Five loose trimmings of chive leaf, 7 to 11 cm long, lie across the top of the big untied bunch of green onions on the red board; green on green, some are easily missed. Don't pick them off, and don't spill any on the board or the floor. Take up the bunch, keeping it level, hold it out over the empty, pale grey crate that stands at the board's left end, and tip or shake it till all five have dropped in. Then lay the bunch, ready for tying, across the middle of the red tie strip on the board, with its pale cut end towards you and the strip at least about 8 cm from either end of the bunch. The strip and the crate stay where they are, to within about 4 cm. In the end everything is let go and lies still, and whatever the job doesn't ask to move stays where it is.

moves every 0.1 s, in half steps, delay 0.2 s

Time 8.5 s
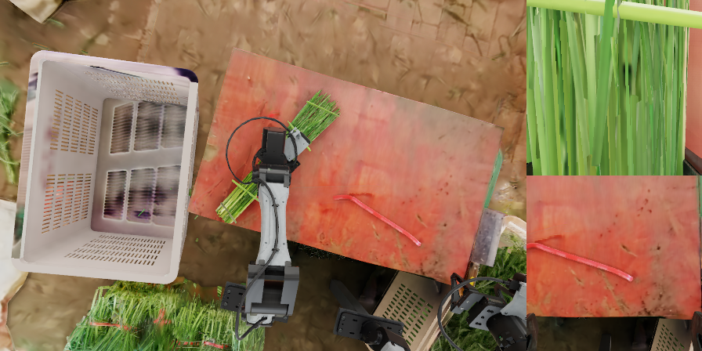C593 R624662190512587548597500476098 L528737263526593525571499430064

L498448501
L499430504
L499414511
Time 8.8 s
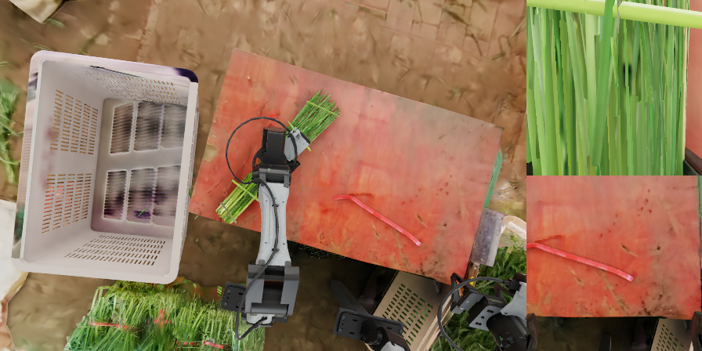C593 R624662190512587548597500476098 L528737262526593524571498430064

L500410521513500500490
L503408530518502499490
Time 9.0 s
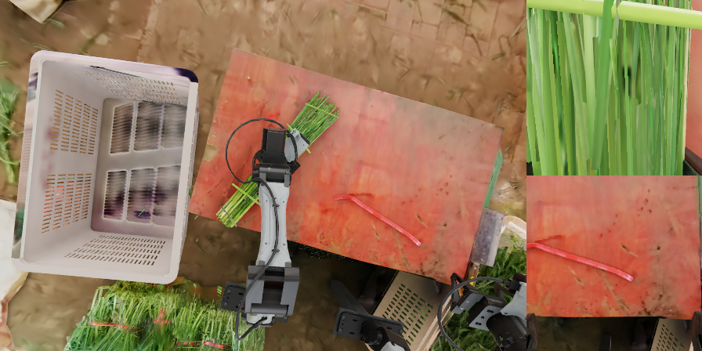C593 R624662190512587548597500476098 L528736260525595519572495431064

L503414532520502498490
L506416534522504496490
